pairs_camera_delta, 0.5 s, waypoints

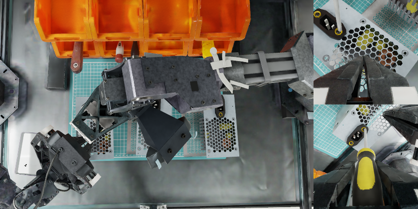R -95 7 516, -35 18 92, -65 67 -37, 25. L -156 82 632, 39 -41 82, 69 72 4, 0. Camera 806, 2 -16 -99

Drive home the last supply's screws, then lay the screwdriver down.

R: position x=+1 y=+0 z=-1 rotation rx=+0.1 ry=-0.2 rz=-0.1 grip=-25 | L: position x=-2 y=-1 z=+3 rotation rx=+0.0 ry=-0.9 rz=-0.4
